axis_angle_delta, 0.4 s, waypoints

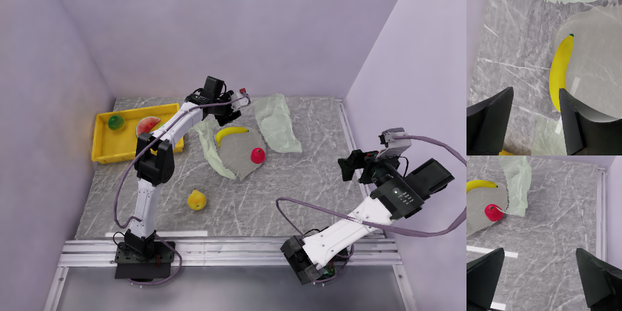R 187 -349 345, 94 16 -31, 17 -99 2, 84. L 521 13 146, 46 -58 -67, -89 -32 -33, 55. Camera -177 8 952, 52 -1 -85, -1 -100 1

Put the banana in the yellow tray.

right position: 0.0 0.0 0.0; gripper: 8.5
left position: -1.0 -3.1 -3.2; rotation: 0.16 0.34 -0.93 7.4; gripper: 5.3
